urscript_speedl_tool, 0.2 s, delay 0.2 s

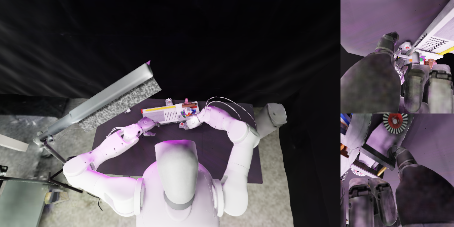R 142 1260 460, -4 96 26, 99 1 12, 39, tips -47 -72 199, -46 -123 200, -26 -79 97, -5 -80 91, 14 -85 82. L -104 1179 401, 32 95 4, 38 -17 91, 46, tips -47 75 195, -46 132 195, -22 83 95, -3 85 90, 15 90 78. Camera 1301, -1 91 40, 100 1 0

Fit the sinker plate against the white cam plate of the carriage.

speedl(in_tool([0.010, 0.004, 0.006, 0.00, 0.00, 0.00]), a=5) # right
rq_move(255) # right
set_thumb([0.000, 0.000, 0.000]) # right
set_index([0.000, 0.000, 0.000]) # right
set_middle([0.000, 0.000, 0.000]) # right
set_ring([0.000, 0.000, 0.000]) # right
set_little([0.000, 0.000, 0.000]) # right
speedl(in_tool([0.000, 0.000, 0.000, 0.00, 0.00, 0.00]), a=5) # left
rq_move(127) # left
set_thumb([0.000, 0.000, 0.000]) # left
set_index([0.000, 0.000, 0.000]) # left
set_middle([0.000, 0.000, 0.000]) # left
set_ring([0.000, 0.000, 0.000]) # left
set_little([0.000, 0.000, 0.000]) # left
